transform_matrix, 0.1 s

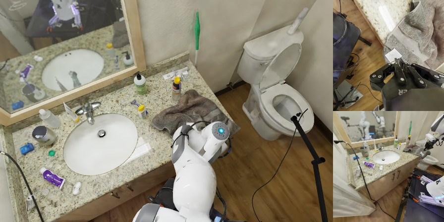R 491 144 82, 12 20 -97, 84 50 21, 12. Camera 99 64 1143, 37 27 -89, 59 -81 -1
matrix: -0.526 0.842 0.122 0.491 0.844 0.499 0.196 0.144 0.104 0.206 -0.973 0.082; gripper: 0.012

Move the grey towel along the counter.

matrix: -0.548 0.821 0.163 0.499 0.823 0.493 0.281 0.141 0.151 0.288 -0.946 0.055; gripper: 0.040
